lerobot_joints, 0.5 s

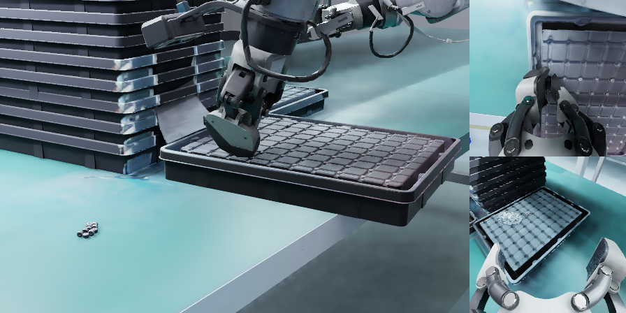R joints -134 -77 114 -106 -81 -31 -21, 260 -342 123, 93 26 -24, 27 -96 2, 121. L joints 70 -61 -40 -106 62 27 -70, 331 105 48, 29 -12 -95, -40 -92 0, 3. Camera 288 767 233, 6 -96 -29, -100 -7 0
{"right_j1.pos": -133.7, "right_j2.pos": -77.5, "right_j3.pos": 113.5, "right_j4.pos": -106.4, "right_j5.pos": -81.0, "right_j6.pos": -30.6, "right_j7.pos": -20.9, "right_grip.pos": 100, "left_j1.pos": 69.7, "left_j2.pos": -61.3, "left_j3.pos": -39.5, "left_j4.pos": -105.7, "left_j5.pos": 61.6, "left_j6.pos": 27.1, "left_j7.pos": -70.1, "left_grip.pos": 2}

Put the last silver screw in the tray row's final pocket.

{"right_j1.pos": -133.7, "right_j2.pos": -77.5, "right_j3.pos": 113.5, "right_j4.pos": -106.4, "right_j5.pos": -81.0, "right_j6.pos": -30.6, "right_j7.pos": -20.9, "right_grip.pos": 100, "left_j1.pos": 69.7, "left_j2.pos": -61.2, "left_j3.pos": -39.4, "left_j4.pos": -105.7, "left_j5.pos": 61.4, "left_j6.pos": 27.2, "left_j7.pos": -70.0, "left_grip.pos": 15}
